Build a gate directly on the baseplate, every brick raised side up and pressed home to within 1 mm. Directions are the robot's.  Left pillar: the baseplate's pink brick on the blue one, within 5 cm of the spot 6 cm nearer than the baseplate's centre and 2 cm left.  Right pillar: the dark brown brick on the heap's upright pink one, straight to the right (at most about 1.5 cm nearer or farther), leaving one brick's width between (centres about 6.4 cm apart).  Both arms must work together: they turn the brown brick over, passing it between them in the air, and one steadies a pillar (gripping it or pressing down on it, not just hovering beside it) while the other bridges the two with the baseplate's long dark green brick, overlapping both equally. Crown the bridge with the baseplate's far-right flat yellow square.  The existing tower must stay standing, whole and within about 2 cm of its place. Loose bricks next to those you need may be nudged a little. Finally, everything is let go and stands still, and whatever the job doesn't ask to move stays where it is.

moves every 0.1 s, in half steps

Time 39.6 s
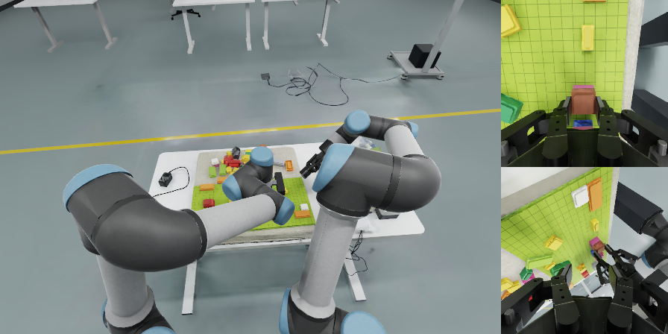C546 R547686418428559463495443418050 L504710394500600500507500400030

L500500497
hold
L499502501
L499504501
L500506503
L499506501
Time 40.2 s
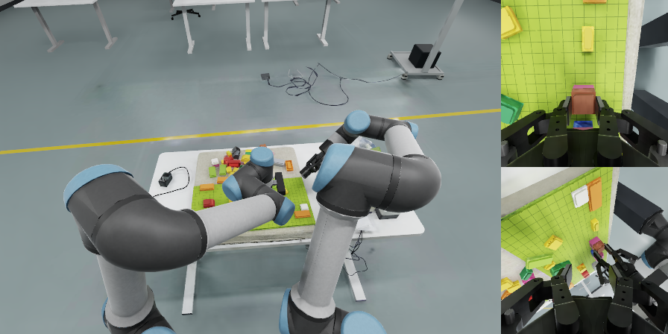C546 R547686418428559463495443418050 L505710394500600500507500400030

L497506500
L497506500
L497506500
L496506498
L496506498
L496506498
L496506498
L496506498
L496506498
L496506498
L496506498
L496506498
L496506498
R490500501507492499500 L496506498499500501521
R479500504513482496500 L496506498499500501521
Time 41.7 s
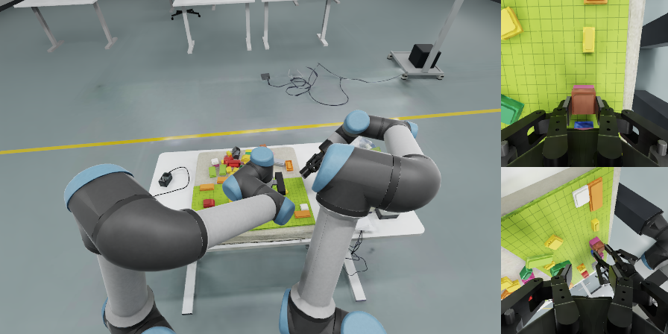C546 R546686418429560463497445417050 L505711395500600500507500400033

R452502507529460489500 L496488498499500501521
R430502511539444485500 L496470498500500500514
R413502514549432481500 L476450498502498479500
R411502516549430481500 L456442498502498459500
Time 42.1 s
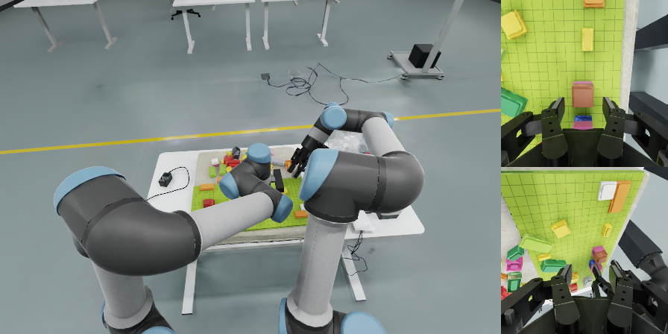C546 R534687420449576459523466409050 L503705394507600500507500400050

R411506516550428480500 L429458496504498435500
R411510516550428480500 L421480495506500425500
R411522516550430480500 L411496494509500417500
R412536515549432481500 L412494492507500418500
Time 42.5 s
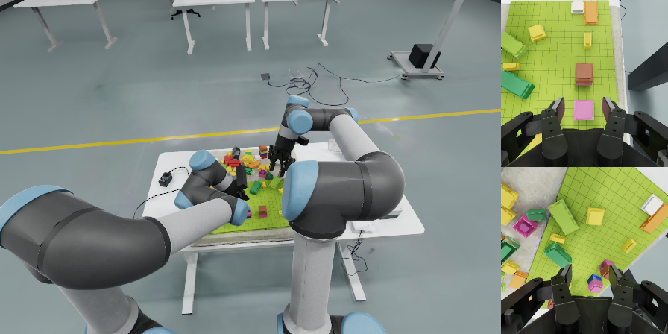C546 R518689424477592470560489421050 L489701393552585504508500400050

R415554515544434483500 L424508493506500431500
R419564514544434483500 L436522494504500444500
R426564513537442484500 L466534496502500468500
R433560508534450487500 L485536495500498486500
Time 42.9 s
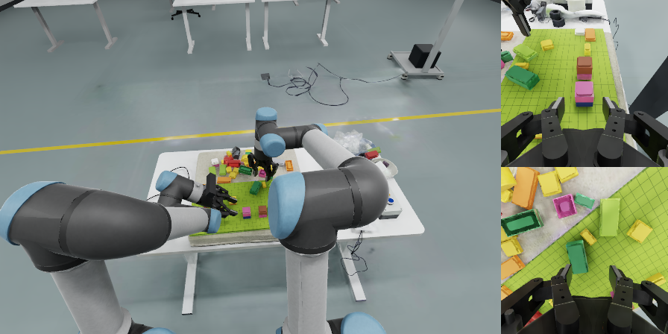C546 R504700428495599491585500448050 L479705393576565506508500400050

R453542506523466489500 L500522497
R469532502516476493500 L499510499
R486518500504490496500
R492514497
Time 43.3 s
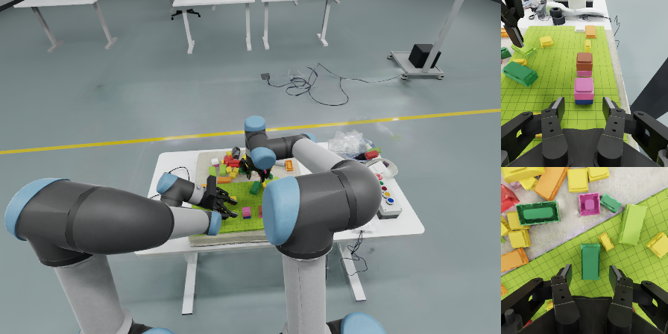C546 R499704429499600501592501460050 L479707393576564507509500400050

R496510496
R496508496
R496508496
R497506497
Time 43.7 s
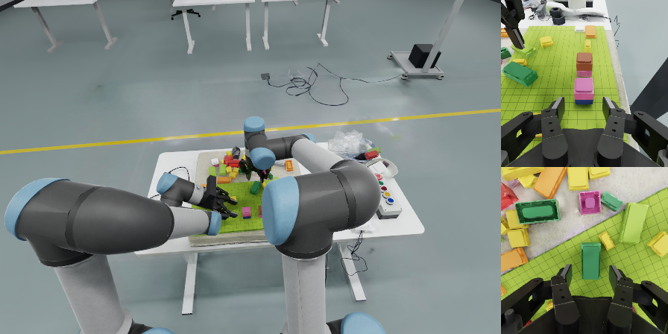C546 R499704428500600500592500460050 L479707393576564507509500400050

R500504497
hold
hold
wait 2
R501518499500498500495 L514514500
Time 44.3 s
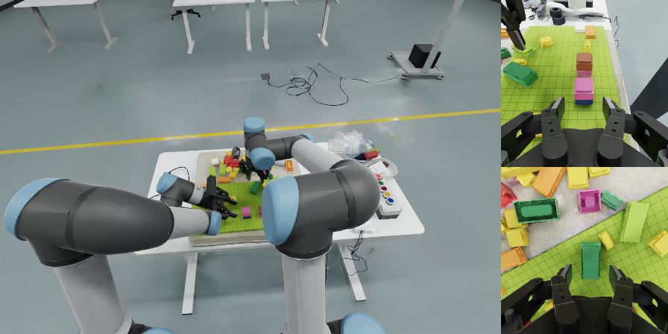C546 R499705428500600500592500460050 L479707393576564507509500400050

R501538499500498500495 L531526501
R501554499500498500495 L544538502
R501558501 L545538504
R501546501 L535532502
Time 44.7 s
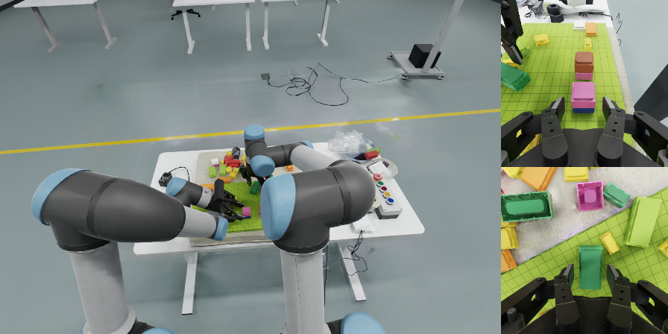C546 R499713428500600500592500461045 L485712393576564507509500400050

R501532501 L525522503
R501514501 L513510502
R501508501 L507504502
hold
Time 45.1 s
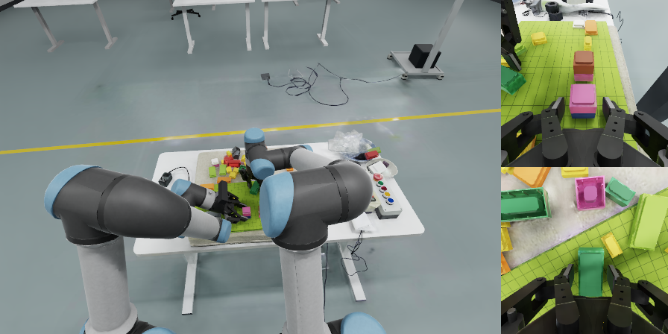C546 R499717428500600500592500461045 L488715393576564506509500400050

hold
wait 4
R500500500500500500460 L499498501500500500460
R500500500500500500460 L499498501500500500460
R500500500500500500460 L500498500500500500460
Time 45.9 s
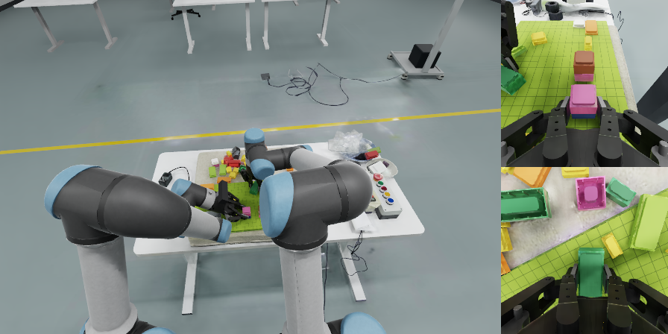C546 R499717428500600500592500461030 L488715393576564506509500400032

R501500499500500500470 L500498500500500500467
R501500499500500500470 L500498500500500500470
R500500500500500500470 L500498500500500500470
L500498500500500500470
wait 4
R501482499
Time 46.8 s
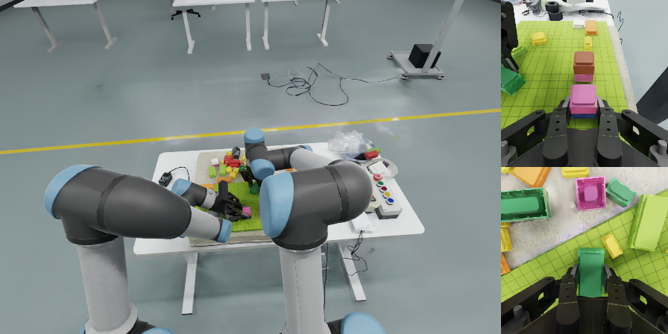C546 R499717428500600500592500461030 L488715393576565506509499400030

R501464499 L503500500
R502422493500506500490
R500392489501514501490
R498402458503542500490
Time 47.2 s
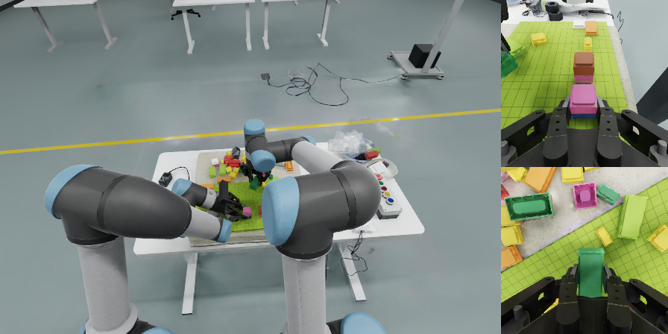C546 R499704425500600499589500455030 L489715393576565506509500400030

R496436432503566500490
R495470414503582500490
R495480414503584500490
R493490409503584500490
